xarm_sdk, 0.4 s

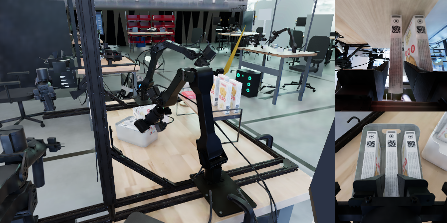R -149 -34 70, -42 53 -74, 78 62 0, 21. L 252 -12 254, -7 -86 -51, 100 -9 1, 34. Camera -385 -1024 572, 33 87 -38, 94 -35 0
right.set_servo_cartesian([-148.6, -34.2, 69.7, 179.9, -42.2, 128.6])
right.set_gripper_position(228)
left.set_servo_cartesian([252.4, -12.3, 254.2, 179.0, 59.5, 84.2])
left.set_gripper_position(362)

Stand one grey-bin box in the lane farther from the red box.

right.set_servo_cartesian([-143.4, -40.7, 161.7, 177.1, -42.7, 132.5])
right.set_gripper_position(184)
left.set_servo_cartesian([250.9, 15.7, 287.5, 178.4, 58.8, 83.2])
left.set_gripper_position(361)
